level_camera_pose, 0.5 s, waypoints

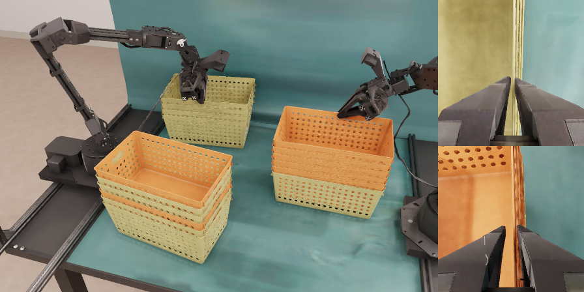R 304 583 905, -79 59 17, 31 13 94, 8. L -73 625 1065, 24 97 10, -20 15 -97, 2. Camera 807, -2 60 80, 100 4 0
R576646476421559517531513594008 L482656516524597510480515403002

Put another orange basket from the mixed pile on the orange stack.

R576642476421559517531513594027 L482656516524597510480515403000
